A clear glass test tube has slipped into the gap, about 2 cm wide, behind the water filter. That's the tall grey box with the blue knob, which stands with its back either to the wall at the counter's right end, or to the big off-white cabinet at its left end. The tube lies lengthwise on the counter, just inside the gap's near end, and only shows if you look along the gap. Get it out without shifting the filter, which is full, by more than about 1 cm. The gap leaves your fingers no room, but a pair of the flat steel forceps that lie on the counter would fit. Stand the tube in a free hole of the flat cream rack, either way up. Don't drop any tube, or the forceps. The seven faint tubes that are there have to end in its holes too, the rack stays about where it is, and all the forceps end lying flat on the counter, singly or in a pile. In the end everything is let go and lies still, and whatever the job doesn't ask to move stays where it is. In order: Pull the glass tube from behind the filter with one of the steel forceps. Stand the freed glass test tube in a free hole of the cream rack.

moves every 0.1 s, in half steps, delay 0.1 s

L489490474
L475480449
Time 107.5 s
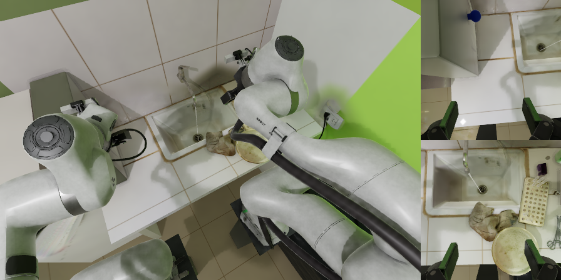C559 R521649387478589539587500550091e580603250 L417643333478587544590500544091e468604190

L467472428
L458464413501498502500
L458462407
L460464407
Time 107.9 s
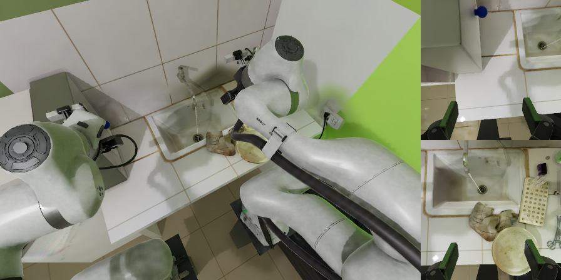C559 R521649387478589539587500550091e580603250 L413640325479587544589499545091e469608187

L460464407
L459464405
L459466409499500502500
L459462409
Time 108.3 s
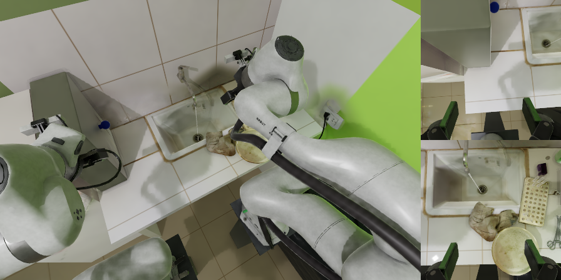C559 R521649387478589539587500550091e580603250 L407635311478587545589499546091e473618181

L457460409499498504500
L459462411
L459460409
L459462409
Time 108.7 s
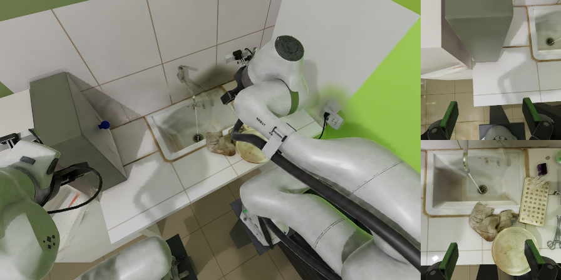C559 R521649387478589539587500550091e580603250 L401630299477587545588499547091e475624179

L463464412
L471472434499500502500
L475476443
L479478450
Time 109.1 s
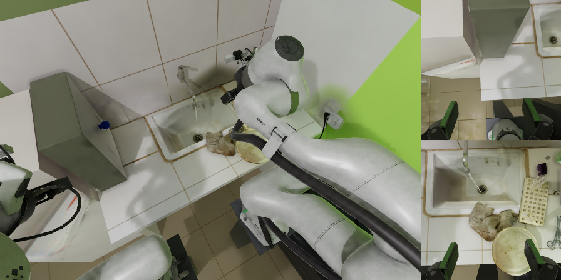C559 R521649387478589539587500550091e580603250 L397626289477586545588499547091e477628178

L479480450e518500509
L480482455e519498512
L481484459
L485486465
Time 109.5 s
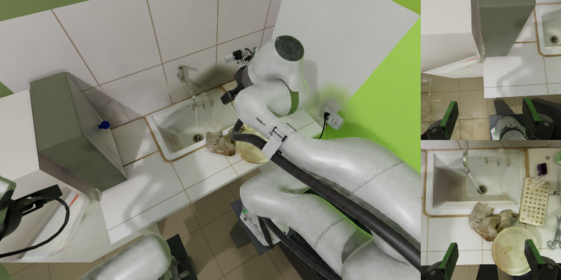C559 R521649387478589539587500550091e580603250 L394624284476586545588499547091e479629179

L488488468
L488488469
L488488469
L487488471e514494510
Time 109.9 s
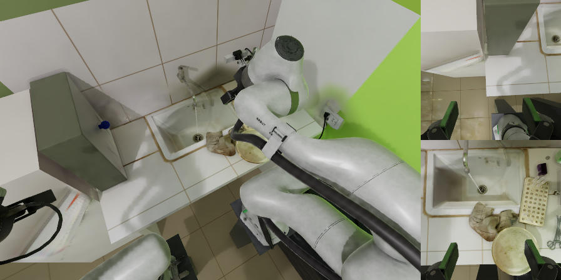C559 R521649387478589539587500550091e580603250 L393623282476586545588499547091e480629180

L491490474e514494510
L491494479
L494494484
L497496489
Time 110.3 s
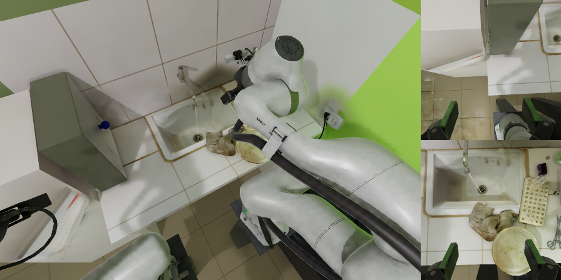C559 R521649387478589539587500550091e580603250 L392622280475586545588500548091e481629180

L498496491
L498496491
L498494491
L498496493
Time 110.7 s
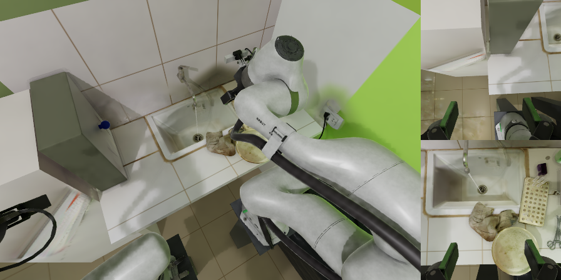C559 R521649387478589539587500550091e580603250 L392622279476586545588500547091e482629180

L497498497
hold
hold
hold
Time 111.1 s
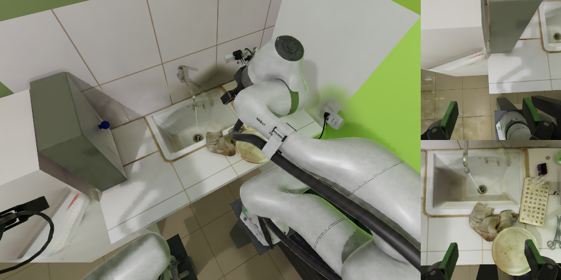C559 R521649387478589539587500550091e580603250 L392622279476586545588500547091e482629181

hold
hold
hold
hold
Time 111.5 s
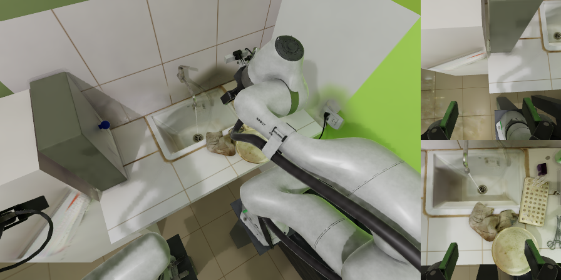C559 R521649387477589539587500550091e581603250 L392622279476587544588500547091e482628181

hold
R501498502e502500501
R504496507501496504500e505500504
R508490515504494509500e512500508
R517484528506488514500e523500513
R524478540509484519500e532502518
R532474549512482524500e543502525
R540472557515480529500e550504529
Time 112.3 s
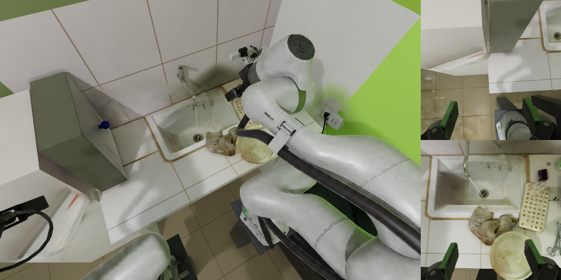C559 R524648391471586541585504553091e583603251 L392622279476587544588500547091e482628181

R552472567518480530500e557506535
R566478575520480533500e560506538
R581488581522482531500e563510541
R596504586525486530500e565512543
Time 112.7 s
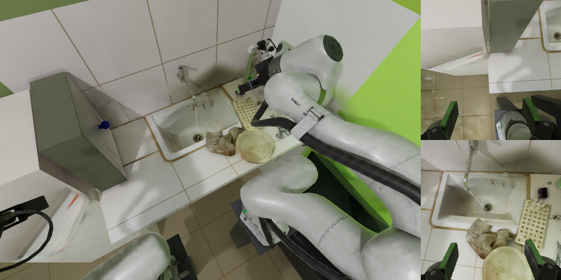C559 R535645401453576546578511562091e591605255 L392622279476587544588500547091e482628181

R610522588527490529500e564514545
R623542587528494527500e564516545
R633564582527498522500e562520547
R643586574526504518500e560522544
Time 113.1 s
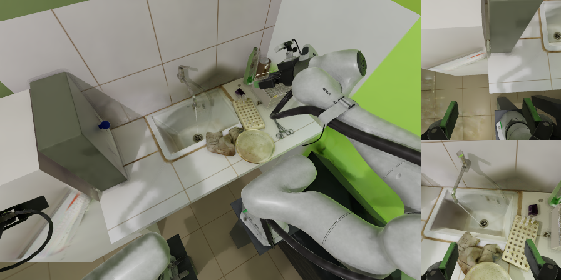C559 R553651412442561553574513566091e600609259 L392622279476587544588500547091e482628181

R648608565523508513500e556526543
R650628551521510506500e553528540
R646646536518514501500e549528539
R642660520513516498500e544528535
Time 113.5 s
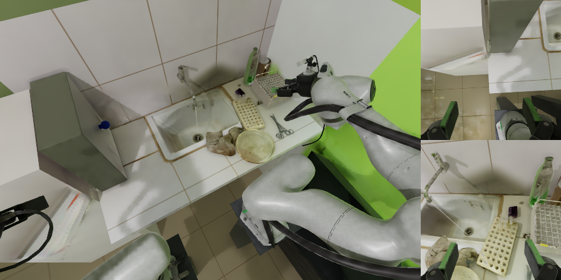C559 R576669419442551563577511563091e607613264 L392622279476586544588500547091e482628181

R632670503510516495500e541528532
R622674487505516489500e535526529
R612672474502514486500e532524528
R598664464498512485500e526520524
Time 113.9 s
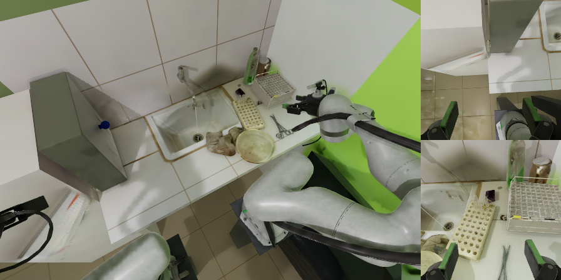C559 R593692418448550569582507556091e612618266 L392622279476586544588500547091e482628181

R585652456496510484500e523516523
R571636454494508484500e519512520
R558614458494506486500e515508519
R545590467495504488500e513504518
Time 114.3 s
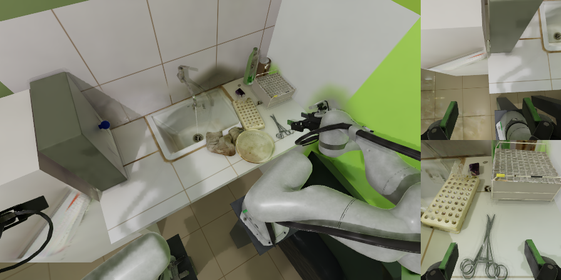C559 R605716409456554572586503551091e615622267 L392622279476586544588500547091e482628181

R531562478497502489500e510500517
R522536490496502491500e508496517
R513520498498500493500
R508512500
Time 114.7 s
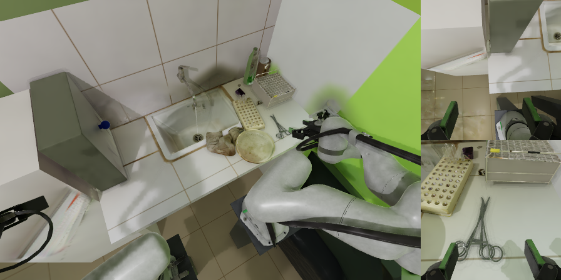C559 R608723406458556572587501549091e616623267 L392622279476586544588500547091e482628181

R508512502
R508512502
R508512502
R506510500
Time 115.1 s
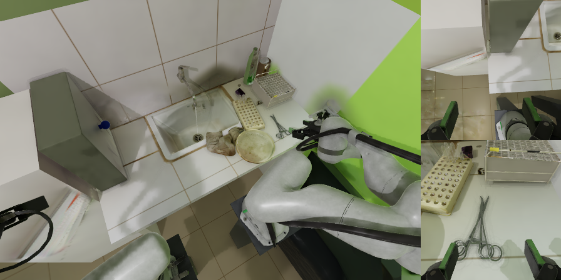C559 R609723406459556572587501549091e616623268 L392622279476586544588500547091e482628181

R504508499
R502504499
hold
hold
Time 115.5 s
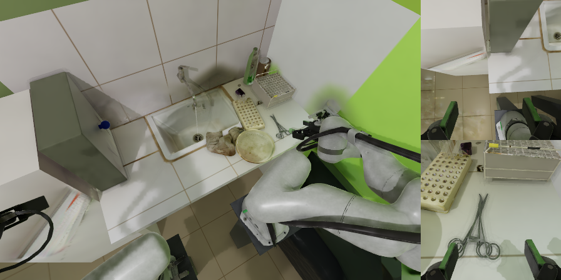C559 R609724406459557571587500550091e617623269 L392622279476586544588500547091e482628181

hold
hold
R497516503500500500460
R496532505500500500460
R493540509500500500460
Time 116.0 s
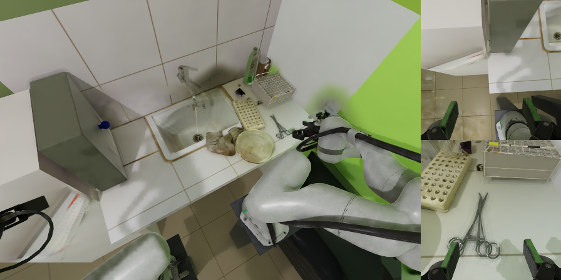C559 R609725406459558571587500550084e617623270 L392622279476586544588500547091e482628181

R495530511501500502466
R494524515503500503476
R496518515505500504486
R496518515505500504495
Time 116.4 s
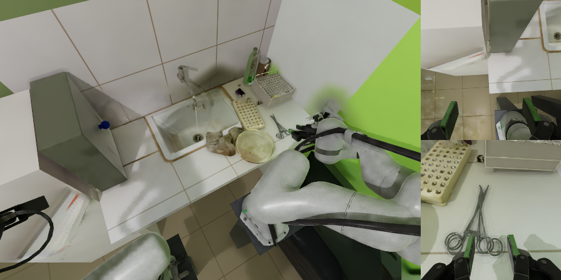C559 R609731406459559569586500550047e619624272 L392622279476586544588500547091e482628181

R496516515505502504500
R498516516506502502500
R495514517506502502500
R495514517505502504500
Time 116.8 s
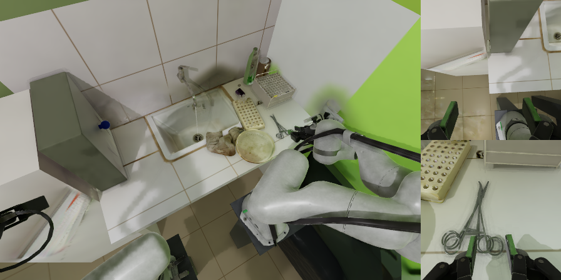C559 R608734406460560569586500550044e621626274 L392622279476586544588500547091e482628181

R496510515505500504500
R498504514505500504500
R499500512505502504500
R499496512505502504500
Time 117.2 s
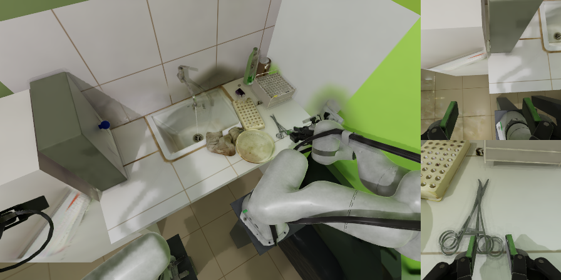C559 R608736407459560569586500550044e622628275 L392622279476586544588500547091e482628181

R497496512505502504500
R497496512505502504500
R497496510506502502500
R498496508
R499498504
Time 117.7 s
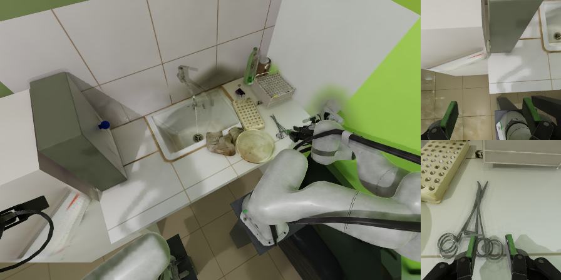C559 R608736408459558570587500550044e622629275 L392622279476586544588500547091e482628181

hold
R503498497
R504498495
R502498494
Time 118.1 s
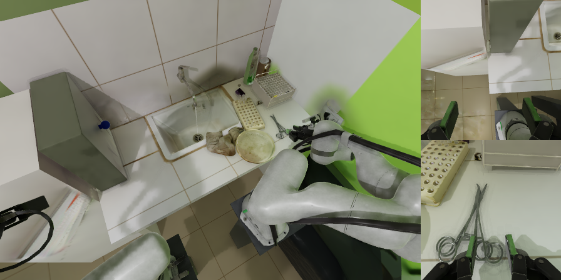C559 R608736409460557571587500550044e623631274 L392622279476586544588500547091e482628181

R499498496
R497498497
R497498497
R496498499
R496498499
R496504499
R497508497
R499512498
R499516498
R498520499
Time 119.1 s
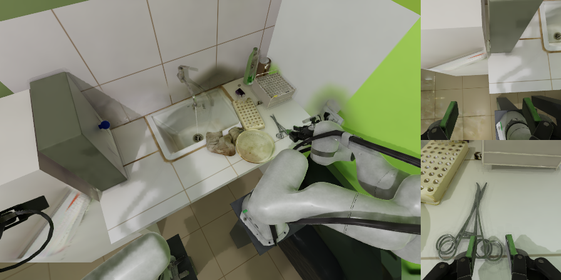C559 R608736408460557571587499550044e623631274 L392622279476586544588500547091e482628181

R499522502
R499518504
R500514506
R502510509
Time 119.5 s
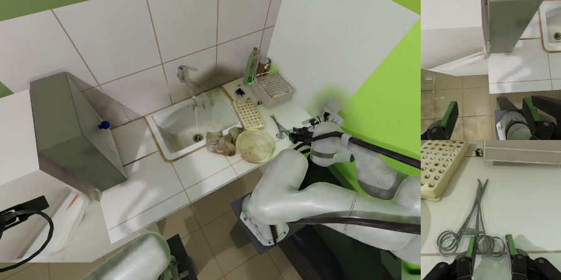C559 R608738407459557571587500550044e623632273 L392622279476586544588500547091e482628181

R502510509
R504510509
R504508507
R505508505
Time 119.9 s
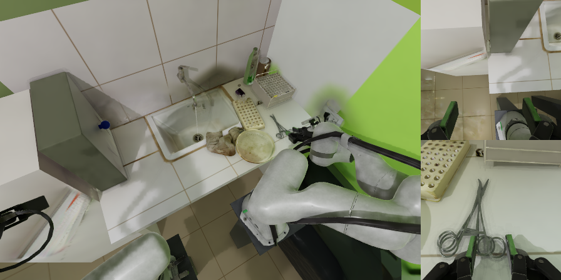C559 R607738408459557571587500550044e623632274 L392622279476586544588500547091e482628181

R503508503
R504508499
R503508497
R503508497
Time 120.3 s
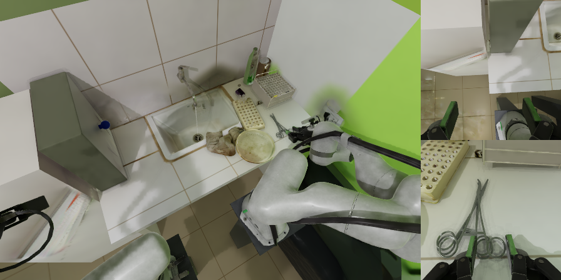C559 R608738409459557572587499550044e624633275 L392622279476586544588500547091e482628181

R503508497
R503508497
R503508497
R503508497
R503508497
R503508497
R501502498
R500496500498498499500
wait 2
R502498501498498499490
R505498504498498501490
R507498504498498501492
R510498503
R512498503
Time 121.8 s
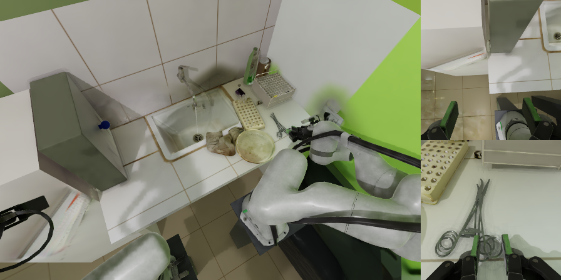C559 R608738410459557571586499550034e624633275 L392622279476586544588500547091e482628181

R512498503
R510498503
R508500500
R505500497
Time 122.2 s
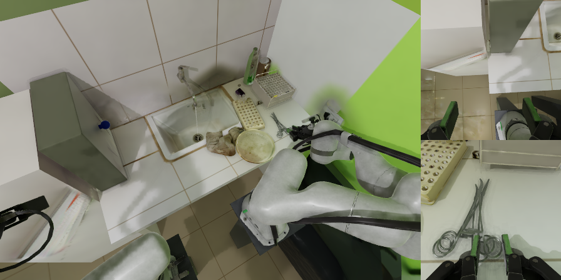C559 R609738411459557571586498550034e624633276 L392622279476586544588500547091e482628181

R505502497
R503504497
R503504497
R502504494
R502504494
R502504494
R502504494
R502504494
R502504494
R502504494
R502504494
R500504494
R500504494
R500504494
R500504494
R500504494
R500500494
R502496494
R501492496
R501486496
R501486496
R501486496
R496488501497508503515
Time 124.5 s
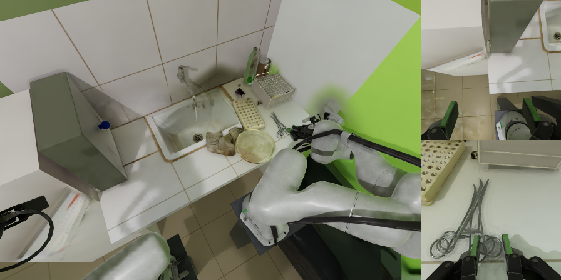C559 R609738411460557572586498550034e624633276 L392622279476586544588500547091e482628181

R493490504497516503515
R491490504498514501513
R485490502499510504500
R485488500499506504500
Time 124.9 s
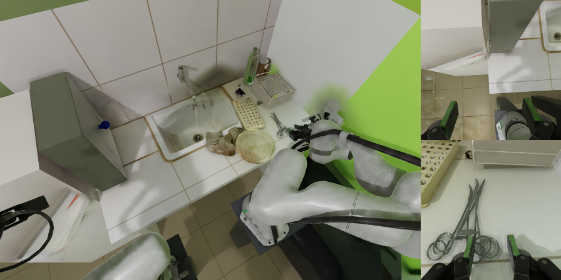C559 R610738412463558573589498546050e625633277 L392622279476586544588500547091e482628181

R490488499
R490488499
R490488499
R492488500
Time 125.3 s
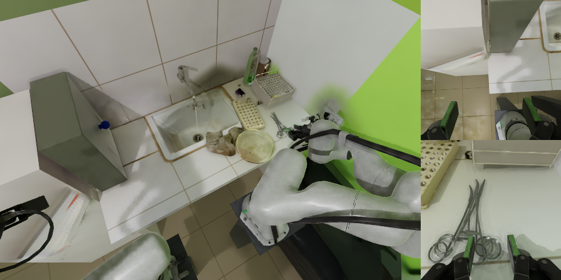C559 R609738412464558573589499545050e625633277 L392622279476586544588500547091e482628181

R494488500
R498488501
R500492500
R503494497
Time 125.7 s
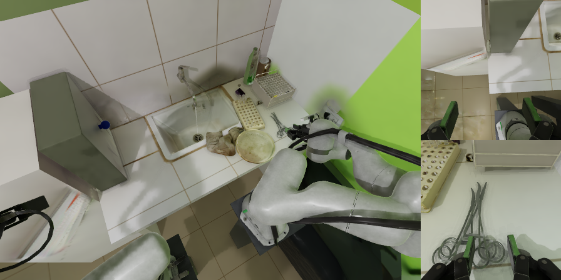C559 R608737412464557573590500544050e625633277 L392622279476586544588500547091e482628181

R504498495
R502500494
hold
hold
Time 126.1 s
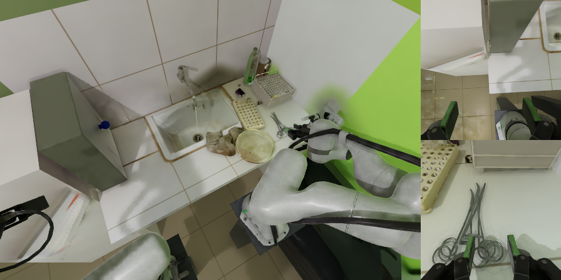C559 R608736412464557574590500544050e624633276 L392622279476586544588500547091e482628181

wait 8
R505500504
R511500505
R511502505
R517502507
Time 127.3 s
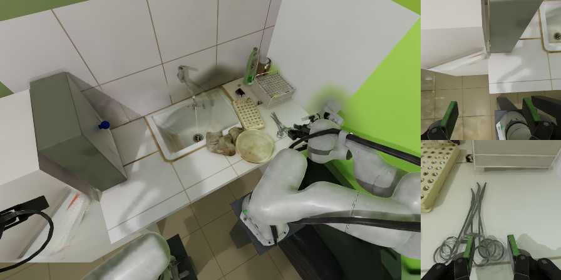C559 R609736412464557574590500544050e624633276 L392622279476586544588500547091e482628181

R520504510
R518504509
R514506508
R510508507
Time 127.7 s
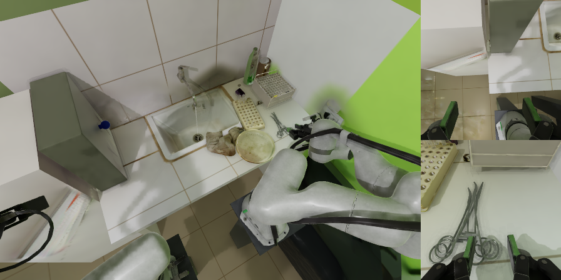C559 R610736412464557574590500544050e624632276 L392622279476586544588500547091e482628181

R509510507
R507512506
R507512506
R505512505
R505512505
R505512504
R505512504
R505512504
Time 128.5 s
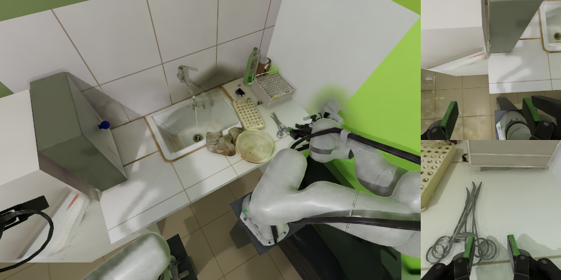C559 R611736412464558573590500544050e624632277 L392622279476586544588500547091e482628181

R503510503
R501504504
R499500504
R499498504
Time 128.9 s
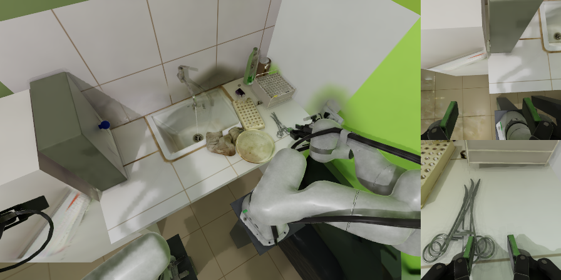C559 R612738413464558573590500544050e625633278 L392622279476586544588500547091e482628181

hold
hold
hold
hold
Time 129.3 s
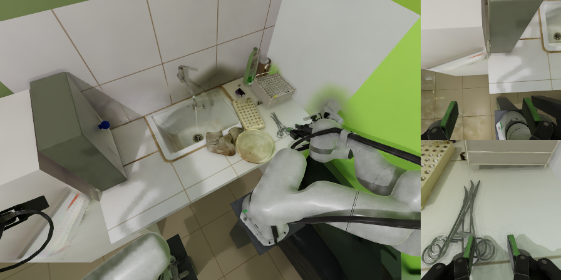C559 R611738413464557573590501544050e625634278 L392622279476586544588500547091e482628181

hold
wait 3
R501498498500500500482
R501498498500500500482
R501498498500500500485
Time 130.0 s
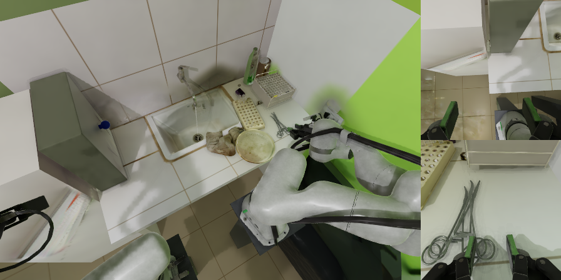C559 R611738413464557573590500544037e625634278 L392622279476586544588500547091e482628181

R501498498500500500495
hold
hold
hold
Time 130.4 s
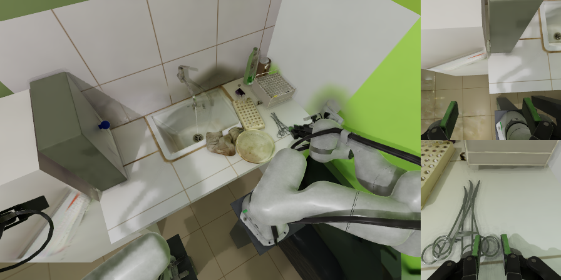C559 R612738413464557574590500544032e625634277 L392622279476586544588500547091e482628181

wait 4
R498502499
hold
R499504498
R499506498
R499506498
R499506498
R499506498
R499506498
R499506498
R499506498
R499506498
R499506498
R499506498
R499504498
R499504498
R499504498
R499504498
R501498498
R501490498
R501490498
R501490498
R501492504500500500511
R504492509500500500511
R503492511498500499508
